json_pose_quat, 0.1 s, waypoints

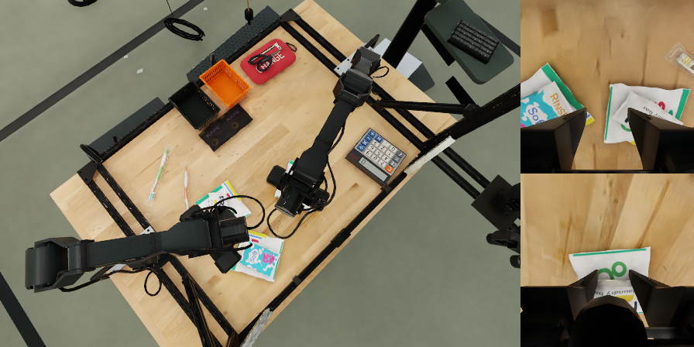R -161 13 33, -5 3 -100, 95 30 -4, 46. L -104 290 108, 1 0 -100, 100 -1 1, 44. Camera -198 199 888, 18 -17 -97, -67 -74 0
{"right": {"position": [-0.161, 0.013, 0.033], "rotation": [0.028, -0.591, -0.806, 0.003], "gripper": 0.046}, "left": {"position": [-0.104, 0.290, 0.108], "rotation": [0.001, 0.711, 0.703, 0.003], "gripper": 0.044}}

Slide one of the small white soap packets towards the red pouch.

{"right": {"position": [-0.154, -0.008, 0.032], "rotation": [0.032, -0.591, -0.806, -0.001]}, "left": {"position": [-0.103, 0.290, 0.108], "rotation": [-0.001, 0.706, 0.708, 0.004]}}
